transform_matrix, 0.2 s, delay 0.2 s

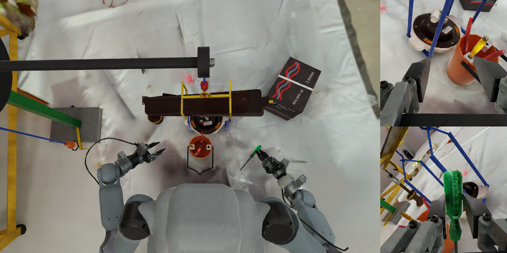R 251 -264 281, 77 61 -18, 41 -70 -59, 21. L 279 231 267, 49 -71 -51, -67 -68 30, 49. Camera 127 -7 1591, 19 7 -98, 1 -100 -6
right matrix: 0.486 0.415 0.769 0.251 -0.375 -0.695 0.613 -0.264 0.789 -0.587 -0.183 0.281; gripper: 0.021
left matrix: 0.554 -0.674 0.489 0.279 -0.197 -0.677 -0.709 0.231 0.809 0.297 -0.508 0.267; gripper: 0.049

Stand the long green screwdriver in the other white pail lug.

right matrix: 0.422 0.585 0.692 0.260 -0.283 -0.640 0.714 -0.213 0.861 -0.497 -0.104 0.305; gripper: 0.000
left matrix: 0.555 -0.674 0.489 0.279 -0.197 -0.677 -0.709 0.231 0.808 0.297 -0.508 0.267; gripper: 0.050
